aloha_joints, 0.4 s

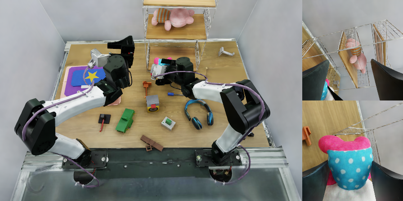R joints 28 95 47 28 -14 -58, 416 -66 150, 69 65 -32, 61 -27 75, 72. L joints -43 83 54 31 -51 -74, 401 87 319, 99 14 2, 1 -24 97, 81. Camera -167 -19 861, 49 2 -87, -1 -100 -2
[-0.758, 1.454, 0.949, 0.546, -0.882, -1.295, 1.00, 0.495, 1.659, 0.826, 0.495, -0.251, -1.005, 0.88]

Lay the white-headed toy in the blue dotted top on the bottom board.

[-0.758, 1.454, 0.949, 0.546, -0.882, -1.295, 1.00, 0.499, 1.655, 0.828, 0.555, -0.242, -1.007, 0.39]
